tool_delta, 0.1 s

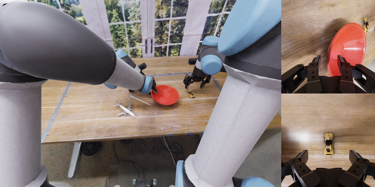R 321 557 583, 0 100 0, 100 0 8, 85. L 62 563 553, 61 79 -10, 77 -62 -15, 36. Camera 623, -1 72 69, 100 1 0

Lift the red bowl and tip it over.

R500495493506500493499 L498498507501499499464
